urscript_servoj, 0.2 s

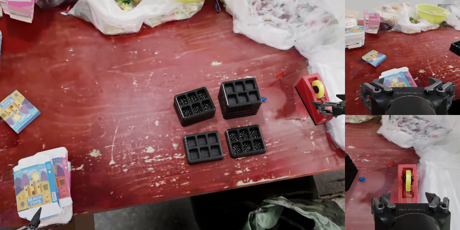R joints -25 8 -46 83 80 -13 -7, 508 -545 75, 67 8 -74, 12 -99 0, 81. L joints 128 -71 -75 -137 -29 30 31, 309 333 205, 80 -24 -55, -29 -96 -1, 102. Camera 87 10 1030, 42 -7 -90, -17 -98 0
servoj([-0.4354, 0.1367, -0.8093, 1.4421, 1.4043, -0.2233, -0.1220]) # right
rq_move(52) # right
servoj([2.2362, -1.2462, -1.3010, -2.3887, -0.4983, 0.5252, 0.5467]) # left
rq_move(0) # left

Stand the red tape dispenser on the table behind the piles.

servoj([-0.4286, 0.2404, -0.8101, 1.3282, 1.3809, -0.2259, -0.1327]) # right
rq_move(51) # right
